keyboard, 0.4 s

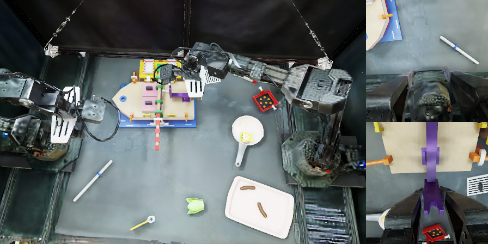R 48 769 405, 1 100 -1, 0 1 100, 22. L -282 663 234, 17 99 -1, -6 0 -100, 44. Camera 899, 0 94 35, 100 0 0

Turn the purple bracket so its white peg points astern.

R> a8 r12 s1 k1 e14 x11
